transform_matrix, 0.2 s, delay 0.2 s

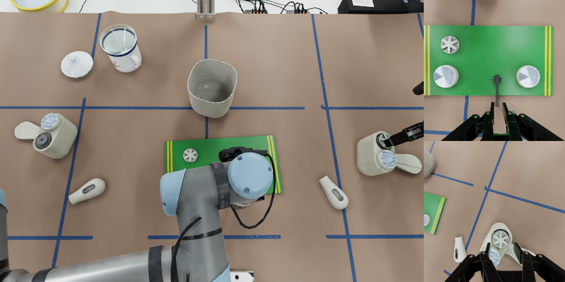R 445 -529 102, 2 19 -98, 34 -92 -17, 59. L 296 -89 33, -1 0 -100, 5 -100 0, 19. Camera 189 -15 792, 35 -1 -94, -1 -100 1
right matrix: 0.940 0.341 0.020 0.445 0.331 -0.924 0.190 -0.529 0.083 -0.172 -0.982 0.102; gripper: 0.059
left matrix: 0.999 0.054 -0.006 0.296 0.054 -0.999 0.001 -0.089 -0.006 -0.001 -1.000 0.033; gripper: 0.019

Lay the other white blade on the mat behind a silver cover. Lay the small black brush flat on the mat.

right matrix: 0.940 0.341 0.021 0.451 0.331 -0.924 0.190 -0.522 0.084 -0.172 -0.982 0.083; gripper: 0.058
left matrix: 0.999 0.053 -0.005 0.300 0.053 -0.999 0.003 -0.087 -0.005 -0.003 -1.000 0.016; gripper: 0.020
